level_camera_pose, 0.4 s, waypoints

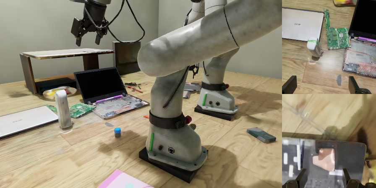R 408 357 1481, 0 100 -2, 98 0 -18, 63. L -217 44 758, -35 89 30, 62 -2 78, 88. Camera 437, 0 32 95, 100 0 0
R602589620500600498598500482063 L446511439465589530562498578088

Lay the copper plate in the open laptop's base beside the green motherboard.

R601603621500600500598500482063
